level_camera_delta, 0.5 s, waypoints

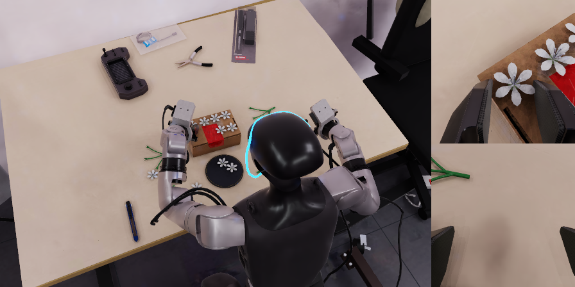R 286 1027 795, -45 40 80, 81 -20 55, 82. L -72 1004 737, 23 65 72, 95 -1 -30, 33. Camera 1070, 0 83 56, 100 0 0

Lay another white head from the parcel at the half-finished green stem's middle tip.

R500500500500500500501 L500500500500500500481
